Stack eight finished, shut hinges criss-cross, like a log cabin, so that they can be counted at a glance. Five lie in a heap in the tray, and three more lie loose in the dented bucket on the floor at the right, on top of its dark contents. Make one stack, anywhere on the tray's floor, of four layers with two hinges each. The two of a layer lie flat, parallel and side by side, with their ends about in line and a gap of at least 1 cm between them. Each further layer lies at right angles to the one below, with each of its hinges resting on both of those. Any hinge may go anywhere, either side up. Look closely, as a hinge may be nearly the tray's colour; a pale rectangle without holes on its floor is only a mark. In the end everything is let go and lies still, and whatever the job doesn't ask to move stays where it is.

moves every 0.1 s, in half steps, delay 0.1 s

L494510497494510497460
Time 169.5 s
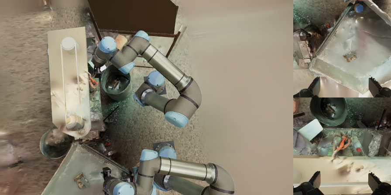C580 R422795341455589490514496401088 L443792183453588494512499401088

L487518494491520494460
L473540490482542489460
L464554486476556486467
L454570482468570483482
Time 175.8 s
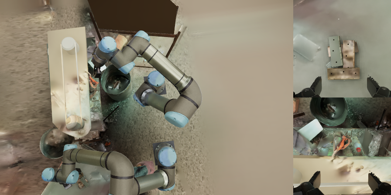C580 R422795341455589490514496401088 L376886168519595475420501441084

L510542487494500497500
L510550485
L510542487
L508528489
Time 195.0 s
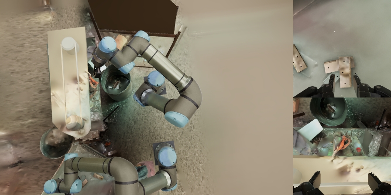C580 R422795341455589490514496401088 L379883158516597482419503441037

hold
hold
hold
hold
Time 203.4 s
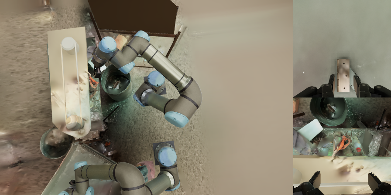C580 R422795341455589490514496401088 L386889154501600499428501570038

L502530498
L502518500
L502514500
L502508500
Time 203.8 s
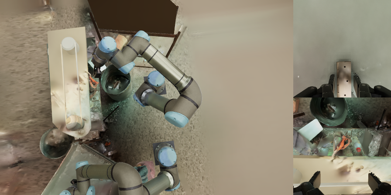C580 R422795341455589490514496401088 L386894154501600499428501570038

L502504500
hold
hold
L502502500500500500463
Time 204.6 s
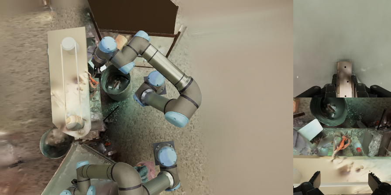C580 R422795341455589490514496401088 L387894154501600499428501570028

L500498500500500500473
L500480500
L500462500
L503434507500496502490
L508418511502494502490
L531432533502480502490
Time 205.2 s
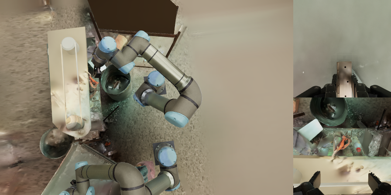C580 R422795341455589490514496401088 L388884154501600499427501568028

L552460553502468500490
L571486572500456500490
L576492579500452502490
L562498565500462502490
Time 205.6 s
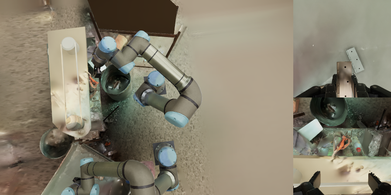C580 R422795341455589490514496401088 L399879166501600500413501549028

L545498548500472502490
L519500521500488500490
L508500511
hold
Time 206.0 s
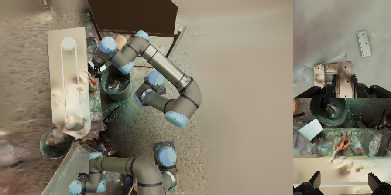C580 R422795341455589490514496401088 L405879171500600500407500538028

hold
L505512505
L513524508
L526548514
L531560519
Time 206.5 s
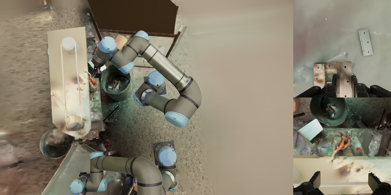C580 R422795341455589490514496401088 L407883173500600500408500538028

L524560514
L511550508
L502532502
L502522502
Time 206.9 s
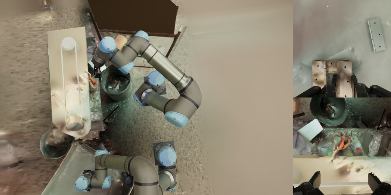C580 R422795341455589490514496401088 L410892174500600500408500538028

L502510500
L502506500
L502502500500498500514
L502502500500498500510
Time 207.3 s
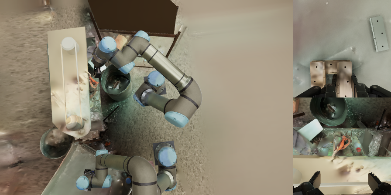C580 R422795341455589490514496401088 L410893175500600500407500538028

L500500500500500500510
hold
hold
hold
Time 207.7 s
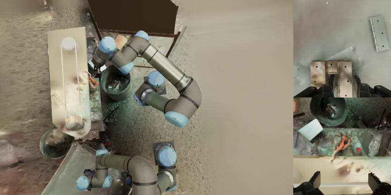C580 R422795341455589490514496401088 L410894175500600500408500538038

hold
L500484500
L500468500
L487446494500496500500
L476438486502494500500
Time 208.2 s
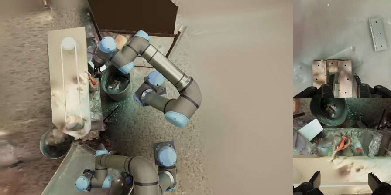C580 R422795341455589490514496401088 L410889174500600500407500538038

L443454466502486500500
L421478453502480500500
L400500443500476500500
L402506444500476500500
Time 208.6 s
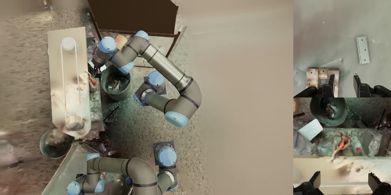C580 R422795341455589490514496401088 L397883167500600501404500527038

L422508455500482500500
L445506465500486498500
L476504484500494498500
L491502492
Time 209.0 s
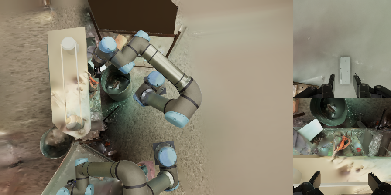C580 R422795341455589490514496401088 L385884160501600501402500518038

hold
hold
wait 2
L500520500
L500540500
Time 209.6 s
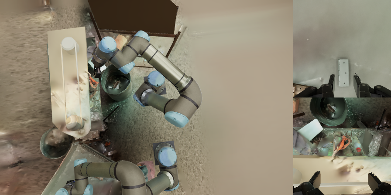C580 R422795341455589490514496401088 L385885161500600501402500518038

L502556500
L502556500
L502540500
L500528500
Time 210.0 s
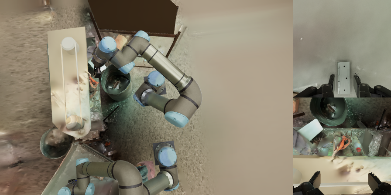C580 R422795341455589490514496401088 L385894160500600501402500518038

L502512500
L502508500
hold
hold
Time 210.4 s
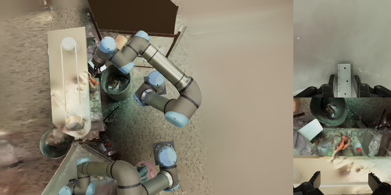C580 R422795341455589490514496401088 L385895161500600501402500518038

hold
L500500500500500502463
L500500500500500502463
L500500500500500500464
L498498500500500500475
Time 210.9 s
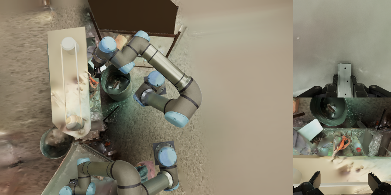C580 R422795341455589490514496401088 L385896161500600501402500518025

L498498500500500500475
L500500500500500500475
hold
hold
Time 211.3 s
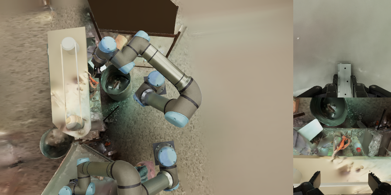C580 R422795341455589490514496401088 L385896161500600501402500518025

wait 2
L500484500
L500468500
L502436500500502500490
L502418500500506500490
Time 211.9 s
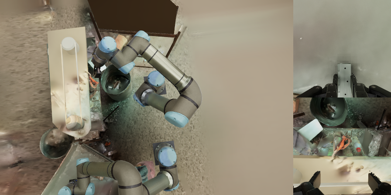C580 R422795341455589490514496401088 L386891161501600501402500518025

L513428506500526502490
L522450512500544502490
L537478520500570500490
L544490525500584500490
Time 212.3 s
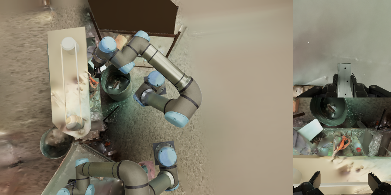C580 R422795341455589490514496401088 L389880162500600501409500541025

L552500529500594500490
L552498529500596502490
L552498527498596500490
L552500527498596500490
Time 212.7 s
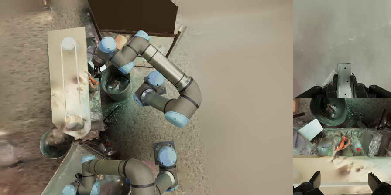C580 R422795341455589490514496401088 L398880167500600501449499586025

L552500527500596500490
L552500527500596500490
L548498526500590500490
L544498525500584500490
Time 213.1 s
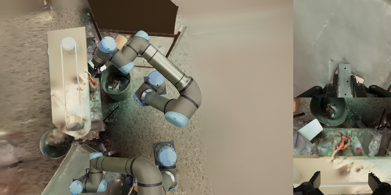C580 R422795341455589490514496401088 L408880172501600500507500600025

L534498518500562500490
L524500514500544500490
L511500506500520502490
L506500503500510500490
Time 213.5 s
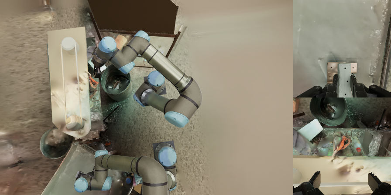C580 R422795341455589490514496401088 L413880175500600500538500593025

hold
hold
hold
hold
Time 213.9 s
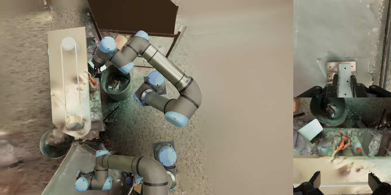C580 R422795341455589490514496401088 L413880175501600500538500592025

R499500516500504498500 L513518506
R499500532500508498500 L526534514
R499500571503516494500 L532556517
R499500595503522492500 L526564514
R502500628504530490500 L515552507
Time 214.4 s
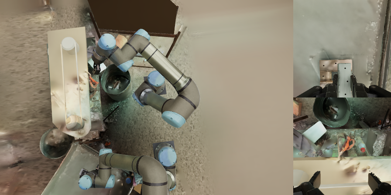C580 R422795351457590495506497400088 L417888177500600500539500592025

R506502641504534490500 L508532503
R516502652502536488500 L502512500
R526502652502534488500 L502508500
R539502648500534488500 L502502500500498500514
